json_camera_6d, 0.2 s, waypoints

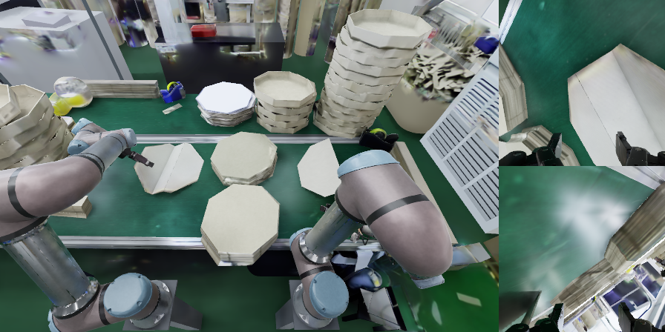R 341 186 977, -73 -28 62, -64 -1 -77, 62. L -486 -8 1054, 63 49 60, -64 -11 76, 62. Camera 970, 1 -63 -77
{"right": {"position": [0.341, 0.186, 0.977], "rotation": [-0.221, 0.960, 0.171, -0.642, -0.012, -0.766], "gripper": 0.062}, "left": {"position": [-0.486, -0.008, 1.054], "rotation": [-0.433, 0.867, -0.246, -0.643, -0.105, 0.759], "gripper": 0.062}}

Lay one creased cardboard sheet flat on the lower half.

{"right": {"position": [0.359, 0.179, 0.979], "rotation": [-0.316, 0.940, 0.128, -0.647, -0.115, -0.753], "gripper": 0.063}, "left": {"position": [-0.512, -0.030, 1.062], "rotation": [-0.375, 0.862, -0.341, -0.702, -0.024, 0.712], "gripper": 0.058}}
